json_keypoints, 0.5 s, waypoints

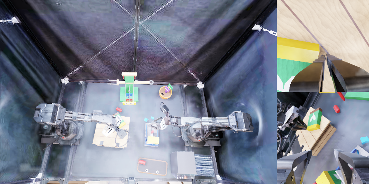R 28 -118 185, 7 83 -56, 52 -51 -68, 46. L 2 133 113, -4 -5 -100, -78 63 0, 0. Camera -228 18 1229, 42 -4 -91, 1 -100 5
{"right": {"points": [19.3, -217.2, 252.4, 10.7, -101.2, 207.9, 45.5, -135.1, 162.5]}, "left": {"points": [7.5, 138.4, 232.3, -5.3, 138.9, 112.6, 10.2, 126.3, 112.6]}}

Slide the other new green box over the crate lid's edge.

{"right": {"points": [43.8, -175.2, 193.1, 58.2, -50.5, 202.8, 63.1, -68.6, 129.0]}, "left": {"points": [23.7, 114.8, 255.4, 5.5, 119.0, 135.6, 31.6, 98.1, 135.6]}}
